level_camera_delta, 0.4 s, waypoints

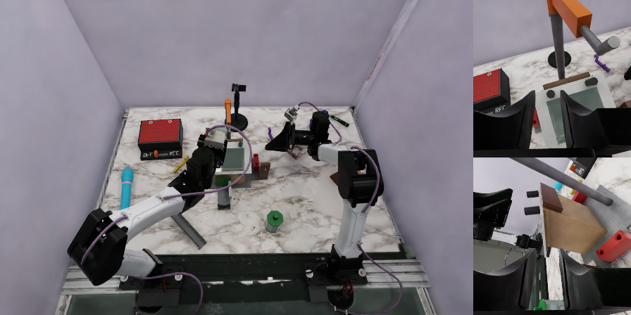R 135 787 586, -99 5 10, 9 89 45, 31. L -58 705 536, 18 9 98, 98 11 -18, 33. Camera 954, 1 83 56, 100 -2 0

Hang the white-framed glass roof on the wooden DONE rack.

R485497502497491504499 L500499500500500500501
